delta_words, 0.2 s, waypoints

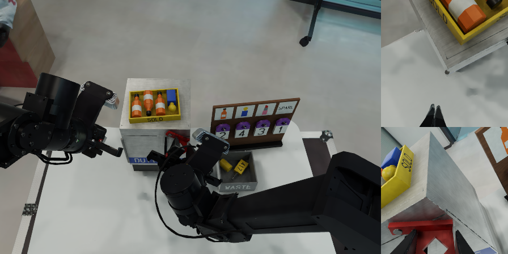R -12 598 370, -12 29 95, 80 59 -8, 33. L -179 554 358, 24 84 48, 89 0 -45, 0. Camera 780, 1 82 58, 100 -1 0

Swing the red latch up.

R right 8 up 3 cw 1 tipright 15 close 6 L right 0 tipaway 0
